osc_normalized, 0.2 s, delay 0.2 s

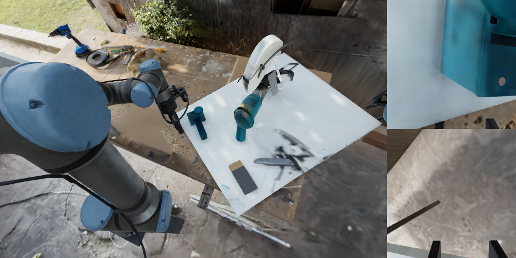R 680 -398 17, 22 35 -91, -67 -62 -40, 50. L 400 339 27, -25 -28 -93, -66 -65 37, 42. Camera 69 -1 759, 41 32 -85, 35 -92 -18

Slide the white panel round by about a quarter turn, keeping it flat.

[-0.075, -0.003, 0.003, -0.007, -0.004, -0.032, -0.14, 0.035, 0.039, 0.004, 0.000, 0.006, -0.039, 0.04]
